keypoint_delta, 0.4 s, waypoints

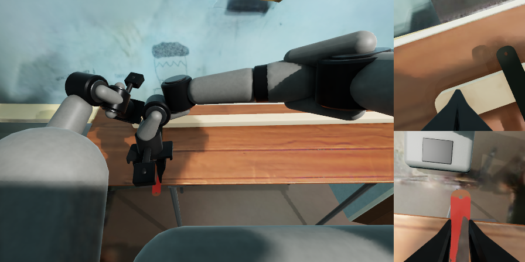R -108 444 263, 4 96 -29, -100 1 -9, 19. L -193 420 480, 14 81 57, 95 5 -30, 0. Base. Camera 486, 0 71 70, 100 1 0

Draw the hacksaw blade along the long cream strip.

R499496498482500497519500500 L499503500501502496501502496 B500500500
